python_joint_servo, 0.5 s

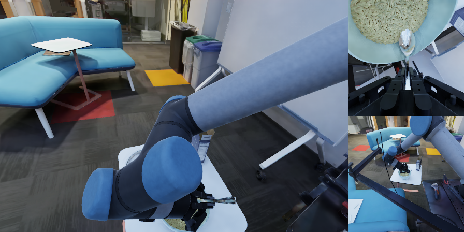R joints -134 -35 75 -78 -115 12, 346 404 116, -19 -81 -55, 79 -46 41, 7. Camera 228 639 543, 65 -49 -59, -53 -84 11
arm.servo_j([-2.333, -0.607, 1.316, -1.364, -2.013, 0.203])
arm.gripper.move(0.007)

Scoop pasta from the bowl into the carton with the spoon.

arm.servo_j([-2.298, -0.530, 1.208, -1.300, -2.013, 0.361])
arm.gripper.move(0.000)
